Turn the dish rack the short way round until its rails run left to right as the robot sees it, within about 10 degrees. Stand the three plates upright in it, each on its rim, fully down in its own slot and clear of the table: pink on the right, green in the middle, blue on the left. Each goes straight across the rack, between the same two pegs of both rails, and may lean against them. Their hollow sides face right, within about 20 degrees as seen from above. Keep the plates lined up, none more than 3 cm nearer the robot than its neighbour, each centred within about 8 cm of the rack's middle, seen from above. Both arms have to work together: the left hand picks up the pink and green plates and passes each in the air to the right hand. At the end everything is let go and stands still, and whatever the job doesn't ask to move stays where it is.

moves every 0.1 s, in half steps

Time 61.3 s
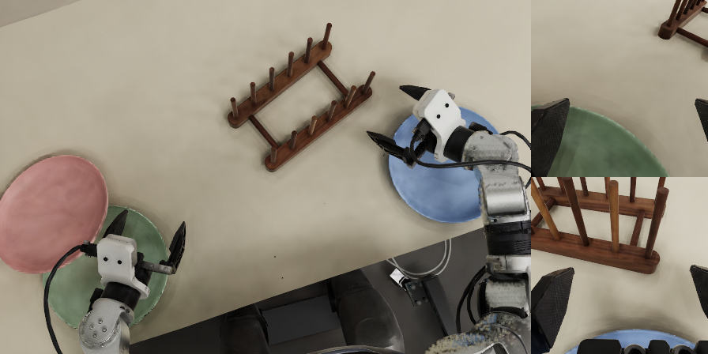C579 R544692313431546556563499578084e578670241 L457693273527538589596485477085e458678189

R492488506499510502486
R484476512501520502486
R474464518500528506482
R471458521500532506489
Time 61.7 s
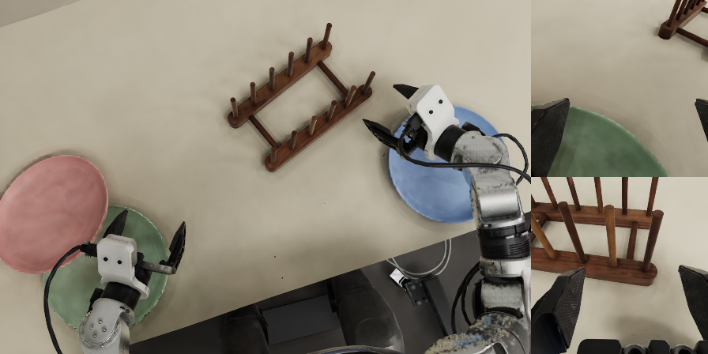C579 R541688315437544564571500570065e576671241 L457693273527538589596485477085e458678189

R476464518499528504494
R484472512499522502500
R494488507499512502500
R497494503
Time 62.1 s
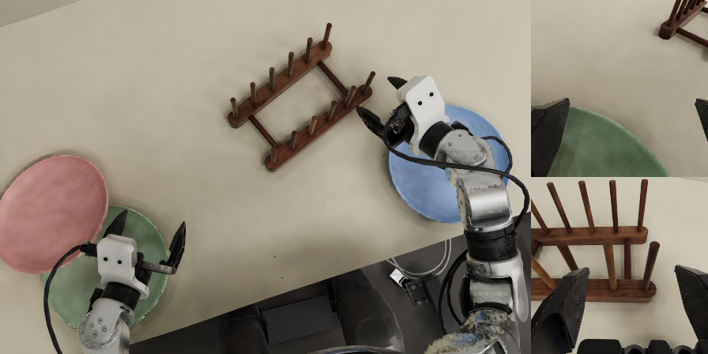C579 R539684317444544570579501562062e573673243 L457693273527538589596485477085e458678189

R499496502
R499496502
R499496502
hold
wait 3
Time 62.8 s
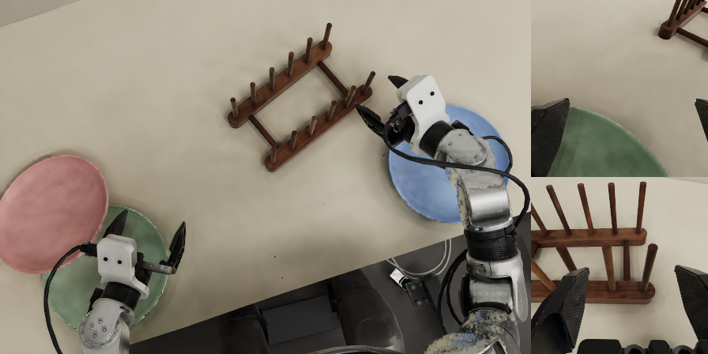C579 R539684317444543571579501562062e573673243 L457693273527538589596485477085e458678189

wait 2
R495508505
R491516510501502498500
R485524517
R482530520
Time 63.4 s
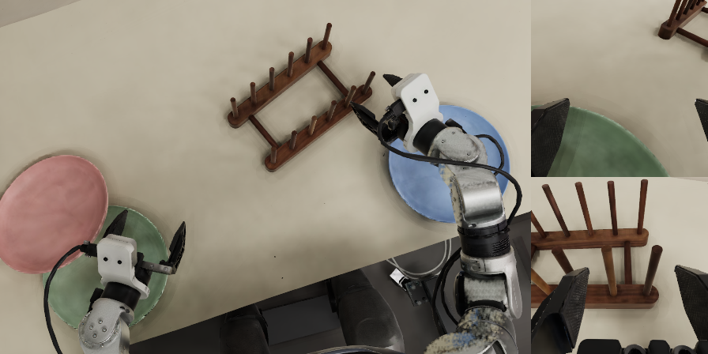C579 R537686319444543571579502561062e572674244 L457693273527538589596485477085e458678189

R482528522
R484526520
R487520517
R487518515
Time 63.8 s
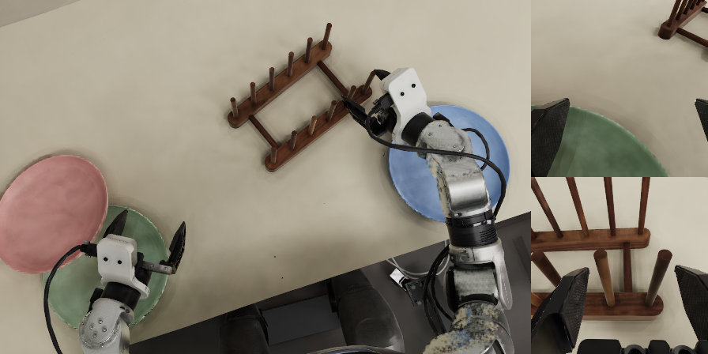C579 R534690323445543571580502561062e569674246 L457693273527538589596485477085e458678189

R492510508
R493506502
R496502499503498497469
R496502501503498497469
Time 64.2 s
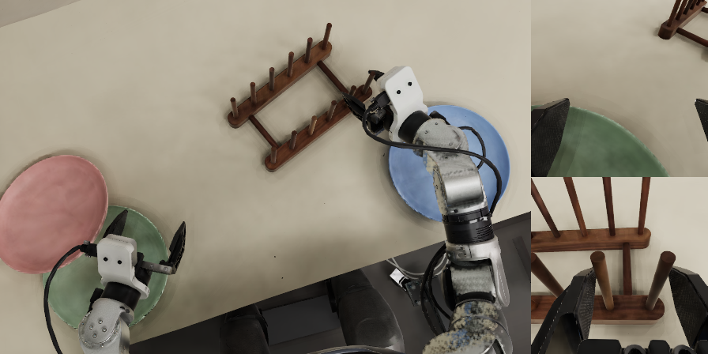C579 R534690323445543571580502561048e568674247 L457693273527538589596485477085e458678189

R496502499502498499481
R498502499501500498487
R498502499501500498487
R498502499501500498487
R498500493501508498490
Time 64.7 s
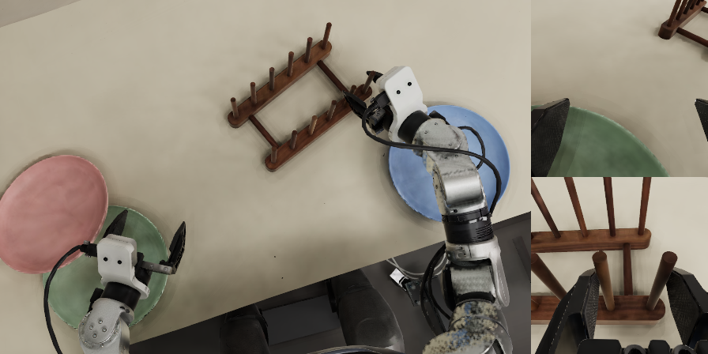C579 R534690323445543572580502560045e568674246 L457693273527538589596485477085e458678189

R497498487501516498490
R499496481501528498490
R500496477501536498490
R501496475501540498490
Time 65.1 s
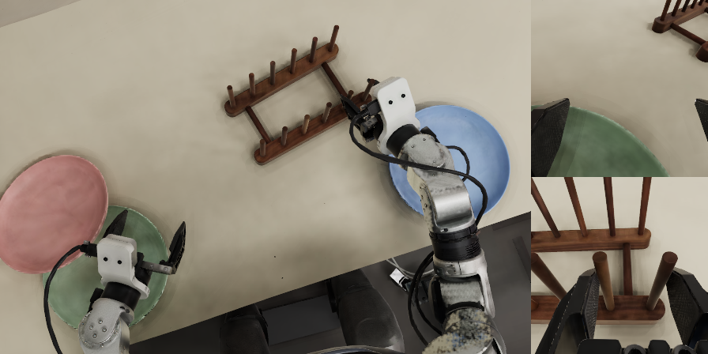C579 R533690320459543580589502545045e564678242 L457693273527538589596485477085e458678189

R501496475501538496490
R500498479501532496490
R500500484501528496490
R499500487503520497490
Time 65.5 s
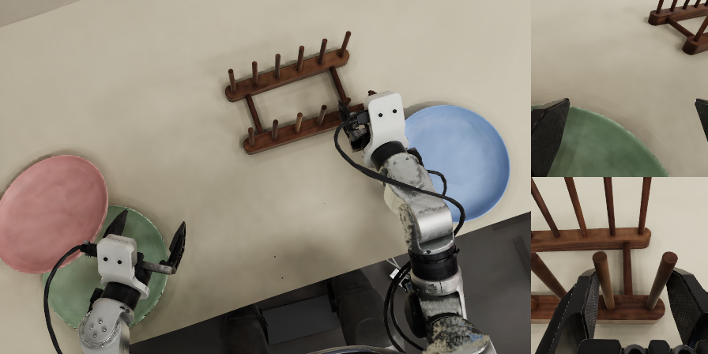C579 R533690317475544586596502527045e557682238 L457693273527538589596485477085e458678189

R494500490501512496490
R494500492501504496490
R491500495
R493500496501498496515
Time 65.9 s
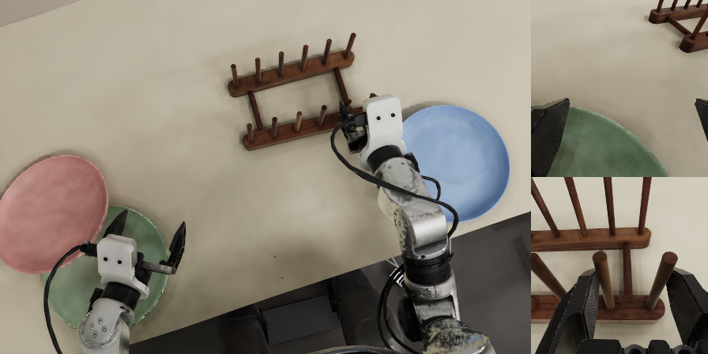C579 R533690317479544587597501523046e556683237 L457693273527538589596485477085e458678189

R493500496501498498515
R490500497502498499512
R488500497
R490500497
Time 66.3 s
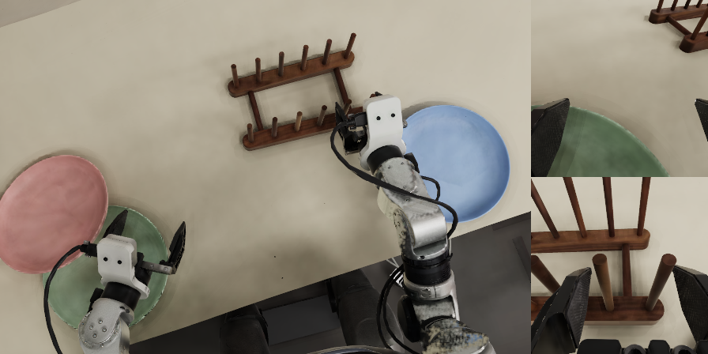C579 R534690317480544588598501522058e555683237 L457693273527538589596485477085e458678189

R491502495
R491502495
R494494484
R497484474
R503478459500492494500
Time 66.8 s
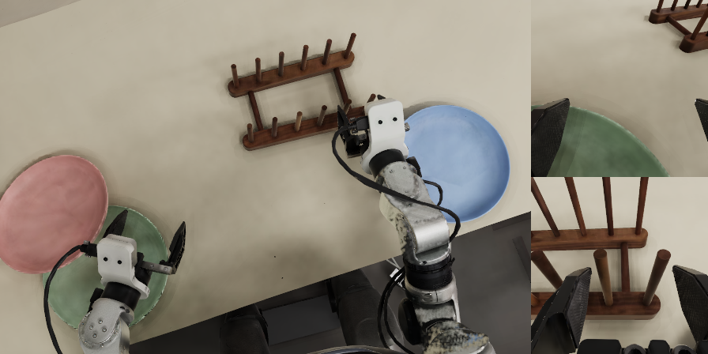C579 R534689314480543588598499522058e557683236 L457693273526538589596485477085e458678189

R508476455501486490500
R520486451502474478495
R525496455504466470495
R535506458506458462492
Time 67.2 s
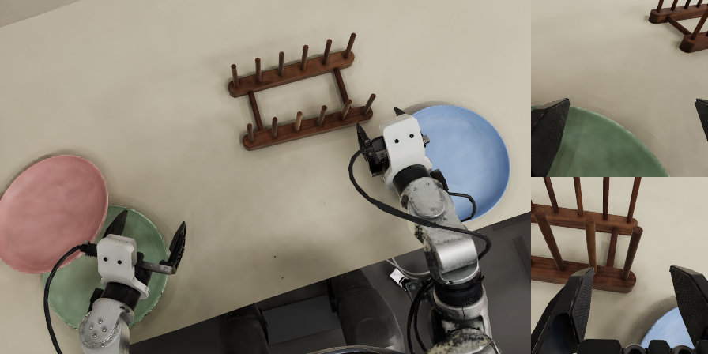C579 R541687307476546585593485535054e567680232 L457693273526538589596485477085e458678189

R530508459506450462495
R536504460507448458492
R540502461507448458494
R552498461509452459491
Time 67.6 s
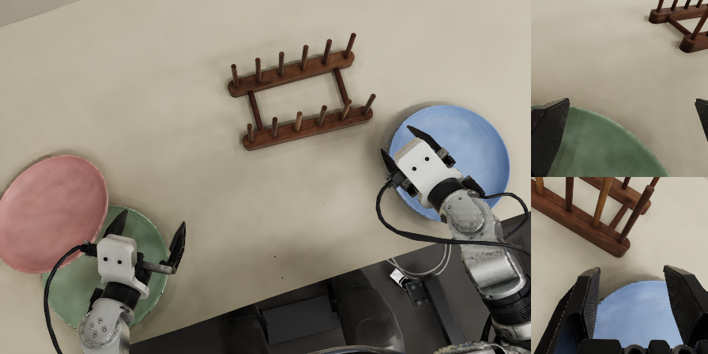C579 R549689299463552577571463560044e584670224 L457693273526538589596485477085e458678189

R559494460512452458494
R563490459512452458491
R567488460512450456493
R571488460513450454491
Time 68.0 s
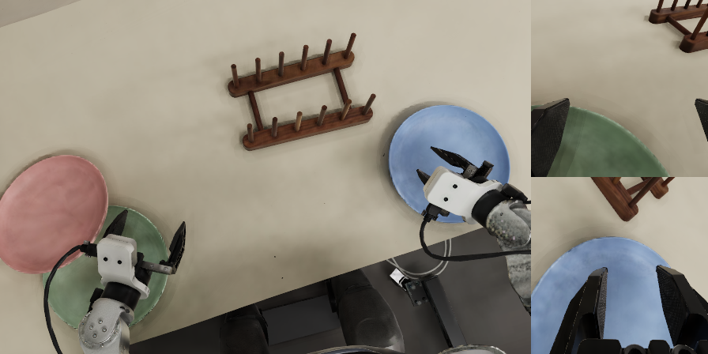C579 R560688292455559567540446574033e591658216 L457693273526538589596485477085e458678189

R574490456511450453494
R577494455511452453500
R577498453509452453500
R577506453509452453500
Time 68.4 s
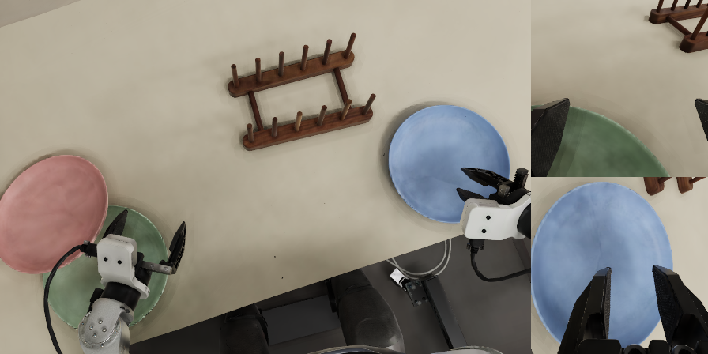C579 R572687284454568558502436577029e594651213 L457693273526538589596485477085e458678189

R576512450507452452500
R571520453506456454500
R567526454505460458500
R554530463504468464500
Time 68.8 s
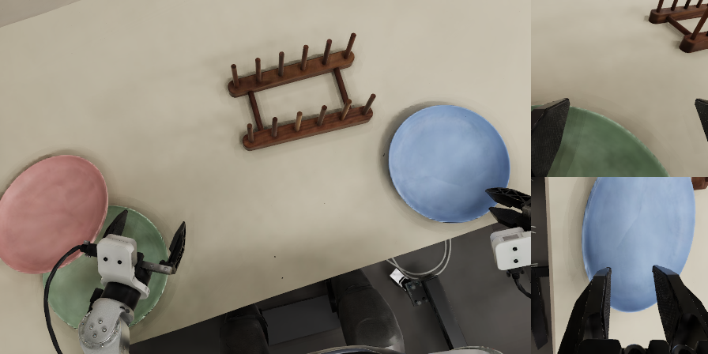C579 R582690277458576550466436569029e594649213 L457693273526538589596485477085e458678189

R546530467500472469500
R534524476500480477500
R527520478498488485500
R518512486498496491500
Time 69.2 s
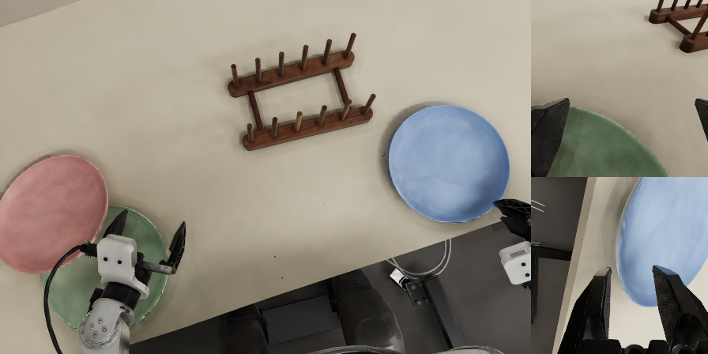C579 R586694274462580546450440563029e594650215 L457693273526538589596485477085e458678189

R513506489
R510502492
R508502494
R505502495
R508502494
R508502494
R508502494
R508502494
R508502494
R508502494
R508502494
R508502494
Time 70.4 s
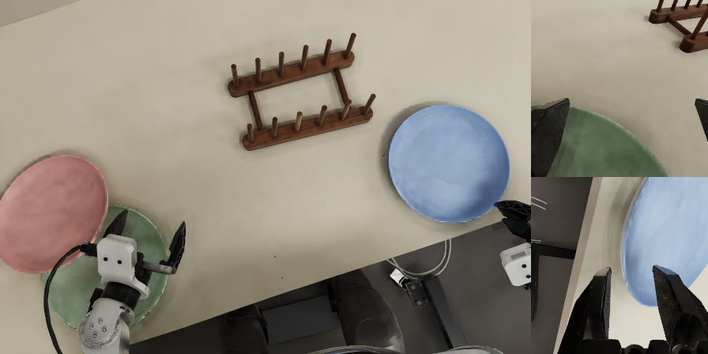C579 R587694274462581546449441563029e594650215 L457693273526538589596485477085e458678189

R505500495
R505500497
hold
hold
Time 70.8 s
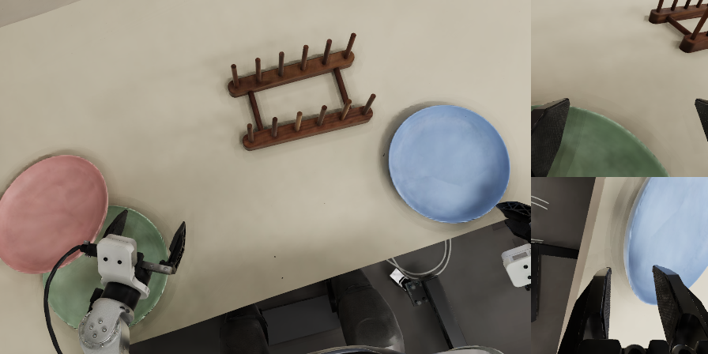C579 R587694274463581546450441563029e594650215 L457693273526538589596485477085e458678189

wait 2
R496508505
R495518511
R494532515500500500500
R494540515
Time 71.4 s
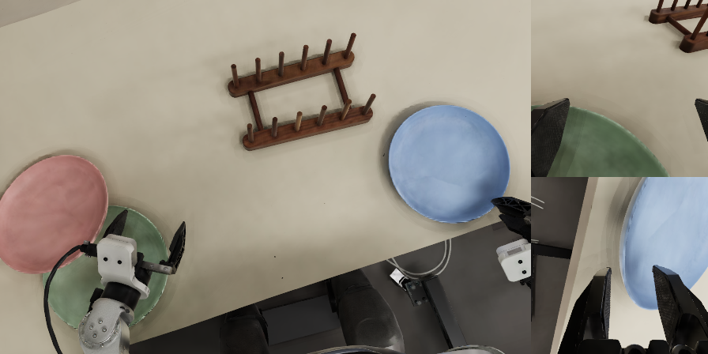C579 R586697276462580546449440562029e594652216 L457693273526538589596485477085e458678189

R490540514498502499500
R489536511
R489530509
R492522508
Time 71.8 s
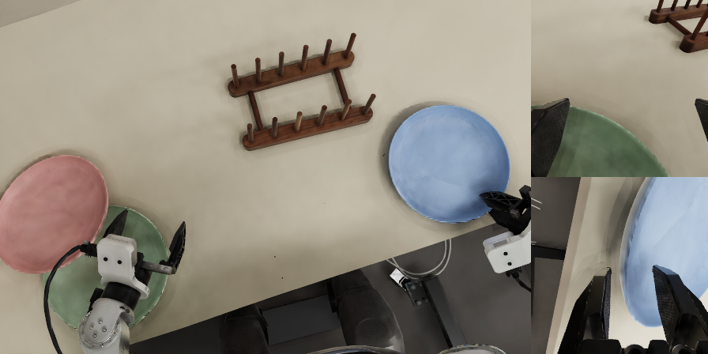C579 R584701279462580547450440562029e593656219 L457693273526538589596485477085e458678189

R495516503
R498510499
R499506498500500500471
R499504498500500500471
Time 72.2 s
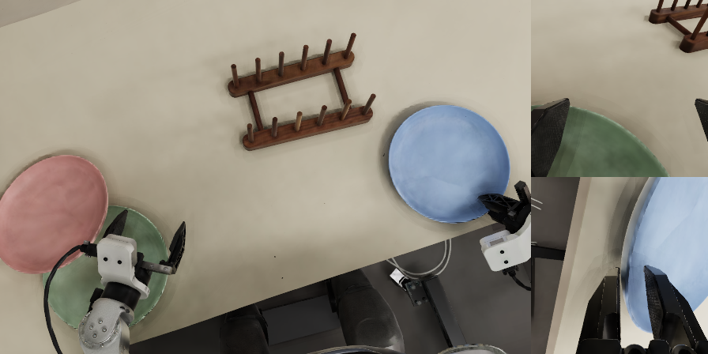C579 R584703279463580546450440563010e592656219 L457693273526538589596485477085e458678189

R499504498500500500484
hold
hold
hold
R497484503 L497490489497506510494
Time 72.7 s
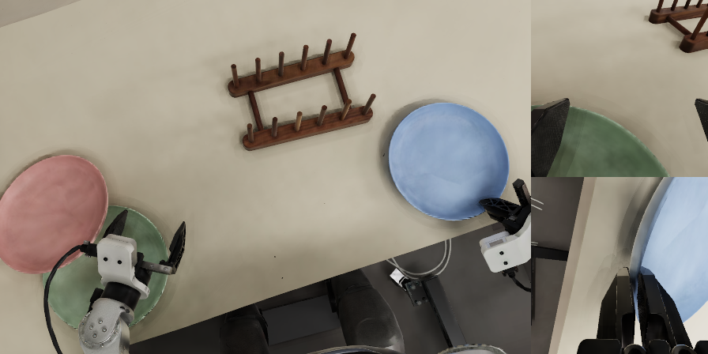C579 R584703279463581546450441563004e593656219 L457693273526538588596486477083e457678188

R495468503499500502497 L496480476497512520494
R479440509494502513497 L490468462494522536483
R461422514492504523497 L485460456492528543486
R434412521486508537497 L469458456492530550478
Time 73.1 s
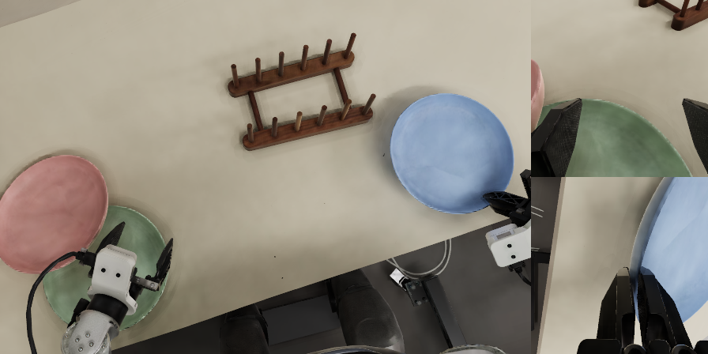C579 R581693280459580543454441566004e594651220 L455688266529548582593504464063e452671184

R416412520478510548497 L460460458492532552485
R400412524474512557497 L444466464494532552477
R396414525471514560497 L434470467493532554484
R393420527468514562497 L421480472493530554483
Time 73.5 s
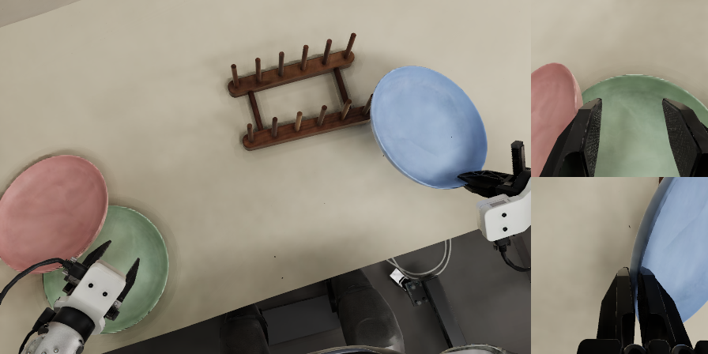C579 R565679285438570536477440577004e595645224 L447684259529562573579528445036e445661181

R394422529468514562497 L414484474493530556490
R394428529468514562497 L407488474493530556495
R397432528467514559497 L406494474493530554500
R397438528465514559497 L410498473492528550500
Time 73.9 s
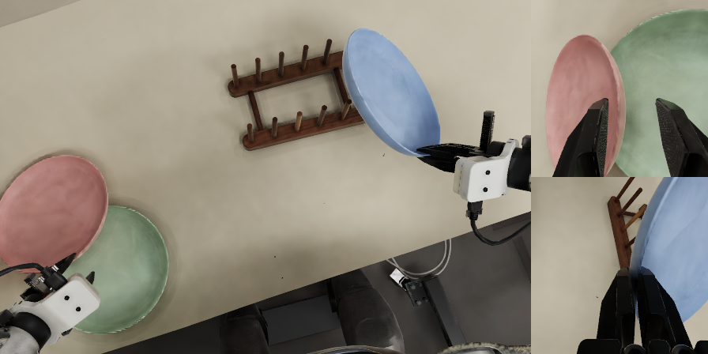C579 R547666291419550532504451587004e594643232 L433683255522573565554546430029e442655183

R397444526466512557497 L416500473493526548500
R400452524466512557497 L430500475493520540500
R402458523466512557497 L440498477495516534500
R407464522464512554497 L457496484497512524500
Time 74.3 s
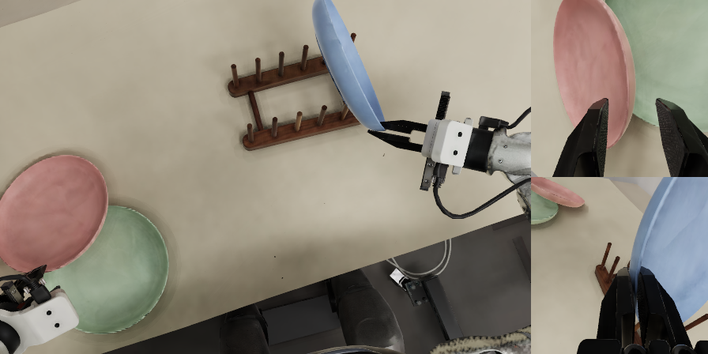C579 R529656296408525531524472593004e591648240 L423684251513580559533553422029e440653185

R407466520466510555497 L468496489499508518500
R412472517467510551497 L479494494501502511500
R418476513470510550497 L486492498
R433492509474508541497 L489490503
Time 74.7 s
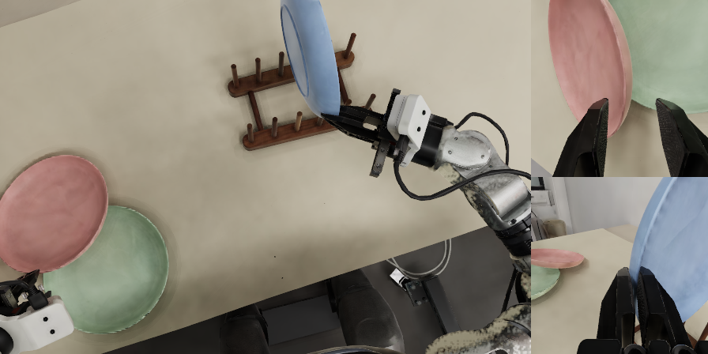C579 R514653299407502536536501593004e585657246 L421685249510581558527554420029e440652185

R447502504479506532497 L491490502
R468512502487502517497 L491492502
R481516501492498508497 L491492502
R492506500 L491492502
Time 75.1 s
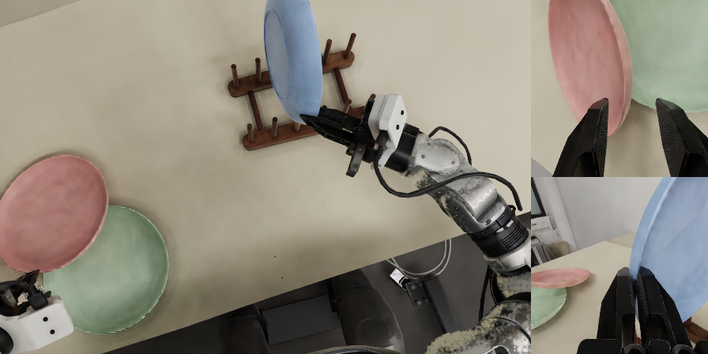C579 R509656300408497539538515591004e581663246 L421685249510581558527554420029e440652185

R494498498 L491492502
R495488496505498504497 L491492502
R494488498505498504497 L493492502
R494488498505498504497 L493492502
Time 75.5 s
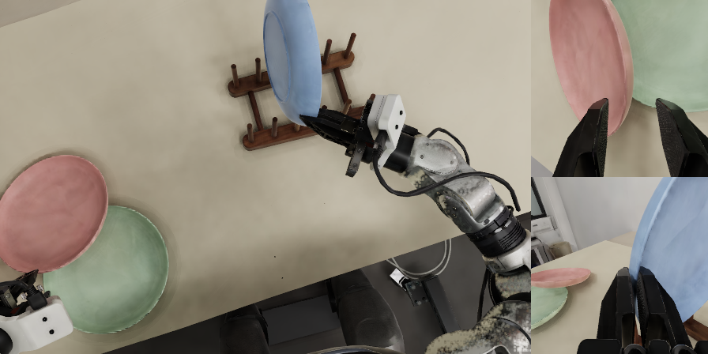C579 R509657300408497539538516591004e580663246 L421684249510581558527554420029e440652185

R494488498506498502497 L493492502
R495486496506498502497 L493492502
R495486496506498502497 L493492502
R495486496506498502497 L493492502
R493486496506498502497 L495494503
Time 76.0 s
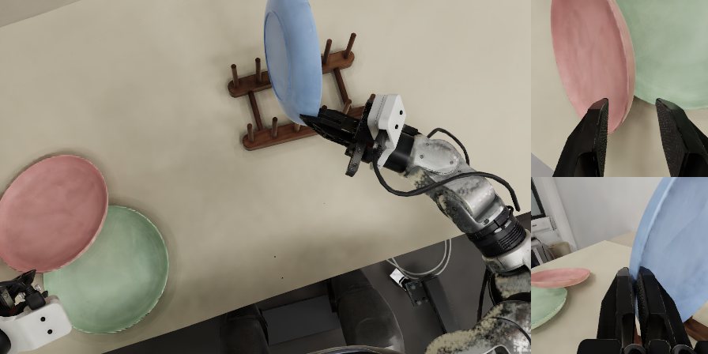C579 R509657300408497539538516591004e580664246 L420684249509581558528554421029e440652185

R493486496506498502497 L498496501
R495488496506498502497
R494488498506498502497
R494488498506498502497
R497488497506498502497
R497490497
R497490497
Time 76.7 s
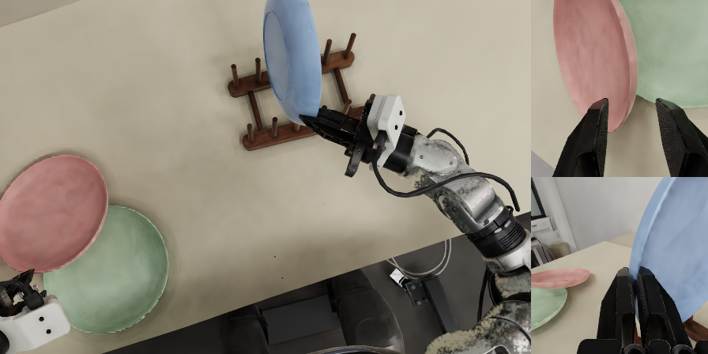C579 R509657300408497539538516591004e580664246 L420683250509580559528555421029e440652185

R495490496
R494490498
R494490498
R496490499
R497490497
R496490499
R496490499
R496490499
R493496496506498500497
R489500493509496498497
R492514492507496498497
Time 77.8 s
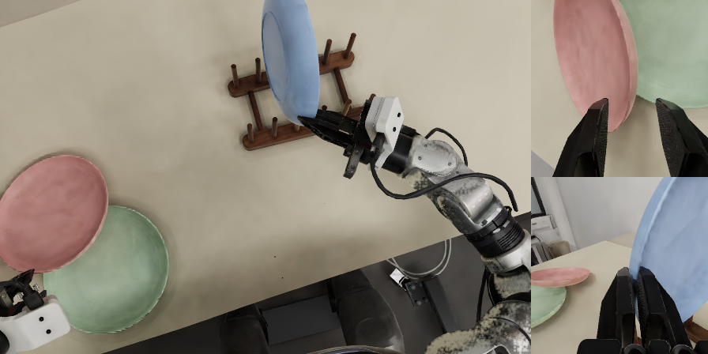C579 R509657300408496538537513592004e580664246 L420683250509580559528555421029e440652185

R494526492505496497497
R499540498499498498497
R502546501496498499497
R504548501494498498497
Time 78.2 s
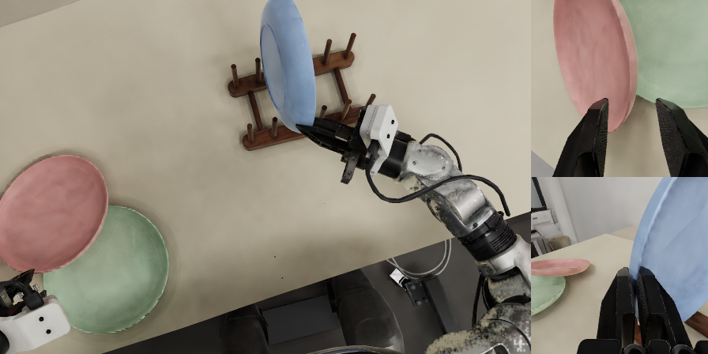C579 R509664299407499537537514592004e579666245 L420683250509580559528555421029e440652185

R504548501494498498497
R500546500
R498542499496498499497
R497536497
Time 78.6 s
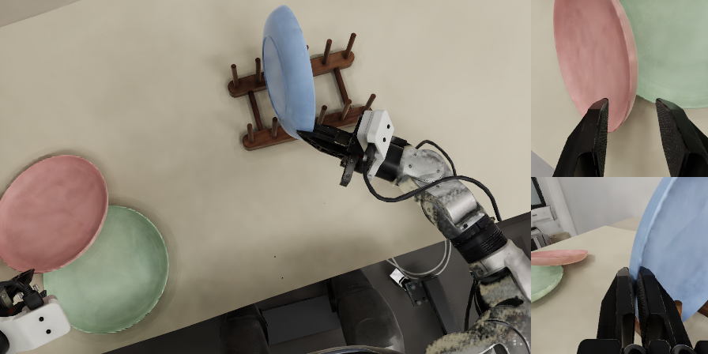C579 R509672300407501537537517591004e577669244 L420683250509580559528555421029e439652185

R497532497499498496497
R495524496 L500512506
R495518496 L501522511499500504500
R495508496 L503536518496502505500
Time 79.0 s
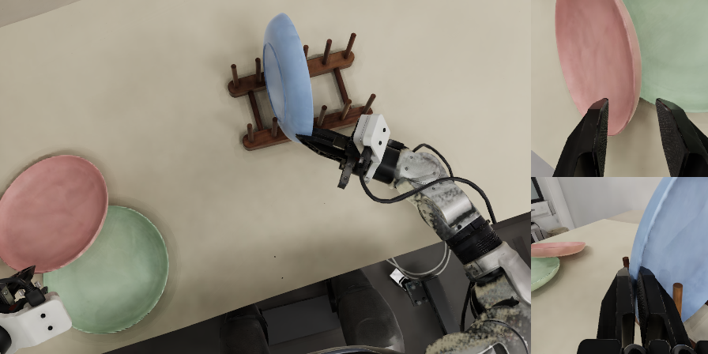C579 R509677300407503537537517591004e576670243 L420685251508580560527556422029e439652186

R497502497 L503546519494500507500
R495498495502498501514 L504546522496500505500
R494498492502498501510 L501544519
R494498492502498501516 L502536515
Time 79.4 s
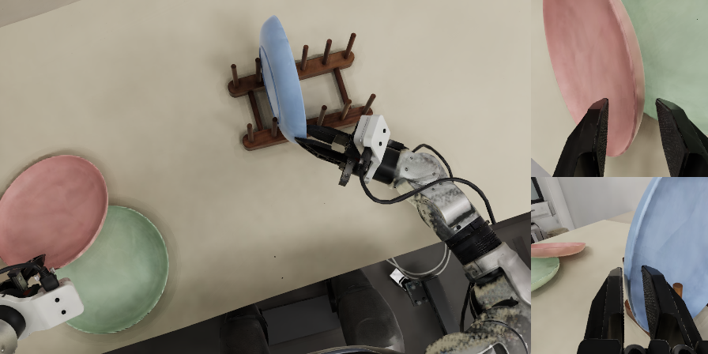C579 R509676299407502537537516591015e576670243 L420691255506580559526556421029e439654189

R494500492500498500509 L501530511
R503500488500498500506 L503520505
R514500485 L501512502
R531498479502498499500 L502508501498502499471
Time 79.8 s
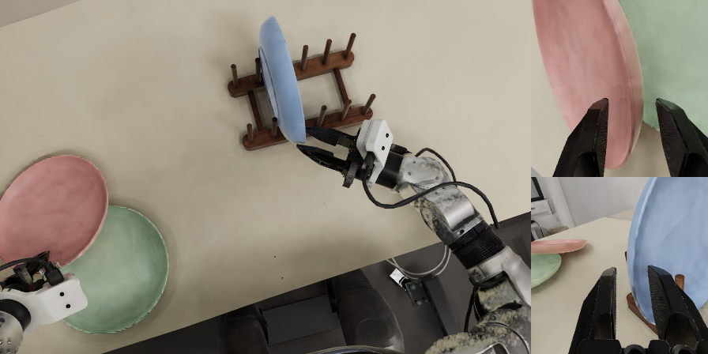C579 R511677298407503537537516591022e578670241 L420693256506581559526555421022e439655190

R539490478504496499500 L502504501498502499471
R535484470514492494500 L502504501498502499485
R528480466522488487500 L502502501500500500495
R508478463534484480500 L501500502500500500495
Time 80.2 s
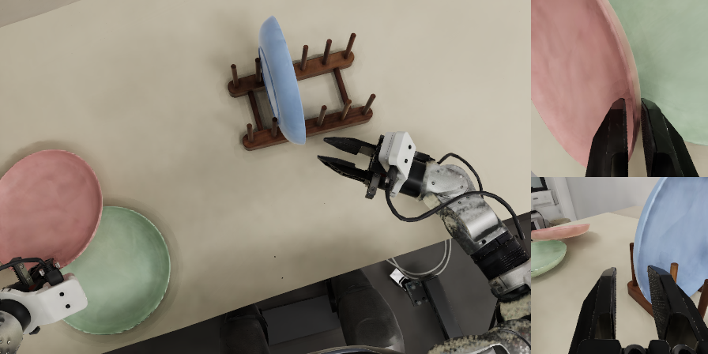C579 R518676293406506534534507594022e583666238 L420694256506582558526554420006e439655190

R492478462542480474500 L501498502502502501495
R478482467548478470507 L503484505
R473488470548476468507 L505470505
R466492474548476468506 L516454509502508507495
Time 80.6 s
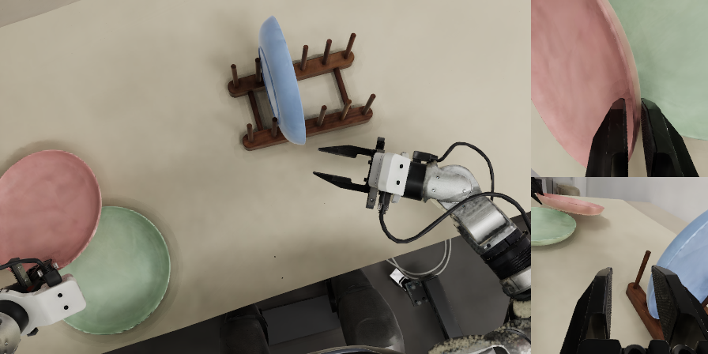C579 R515672288404515524520476595028e585663239 L420692256506582557525554420006e439654190

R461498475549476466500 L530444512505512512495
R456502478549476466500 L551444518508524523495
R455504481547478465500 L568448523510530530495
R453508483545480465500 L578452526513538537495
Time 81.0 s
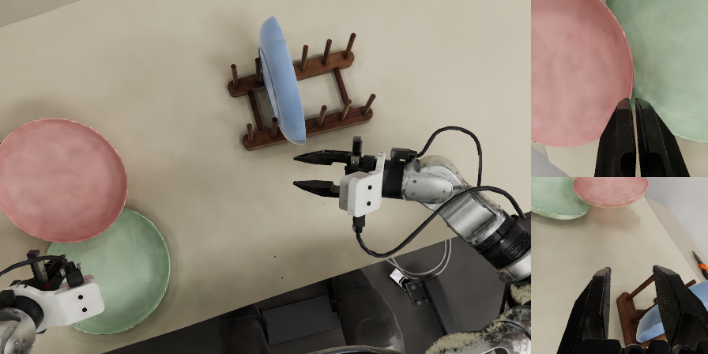C579 R507671285405527517499446584030e583660245 L429684258505580559507559419000e439652187

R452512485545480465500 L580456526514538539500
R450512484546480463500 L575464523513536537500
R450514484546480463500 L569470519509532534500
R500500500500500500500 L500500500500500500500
